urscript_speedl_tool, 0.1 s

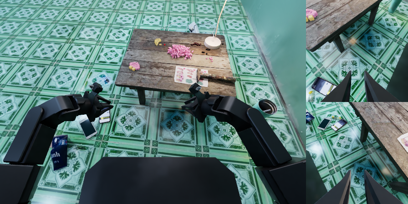R 133 498 268, -60 67 43, 58 0 81, 22. L -184 497 271, 61 66 43, 57 0 -82, 22. Base. Camera 570, 0 87 50, 100 0 0

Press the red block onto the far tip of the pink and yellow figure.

speedl(in_tool([0.000, 0.000, 0.000, 0.00, 0.00, 0.00]), a=5) # right
rq_move(201) # right
speedl(in_tool([0.000, 0.000, 0.000, 0.00, 0.00, 0.00]), a=5) # left
rq_move(201) # left
set_base([0.050, 0.002, 0.02])
